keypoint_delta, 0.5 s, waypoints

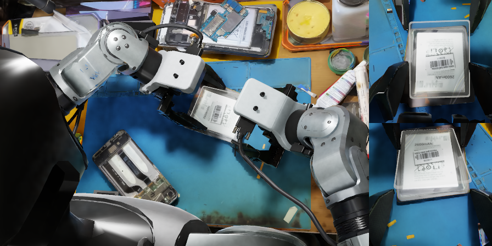R -92 717 226, -70 63 33, 47 5 88, 75. L -148 705 252, 61 72 -32, -43 -3 -90, 64. Camera 729, -24 92 30, 97 26 0

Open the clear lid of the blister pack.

R517477493498502493505503505 L510468494503507519487507500
